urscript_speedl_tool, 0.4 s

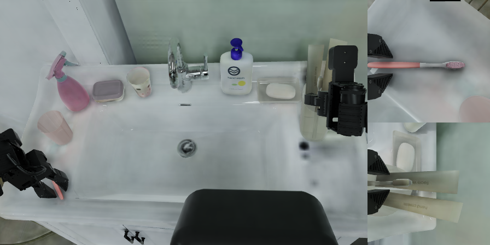R 256 768 524, -1 76 65, 100 5 -4, 26. L -478 864 344, 0 100 0, 83 0 56, 27. Camera 879, -11 84 53, 99 13 0

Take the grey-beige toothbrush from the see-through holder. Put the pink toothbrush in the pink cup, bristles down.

speedl(in_tool([0.001, 0.000, 0.001, -0.01, 0.00, -0.01]), a=5) # right
rq_move(255) # right
speedl(in_tool([0.002, 0.002, 0.010, -0.02, 0.02, 0.01]), a=5) # left
rq_move(255) # left
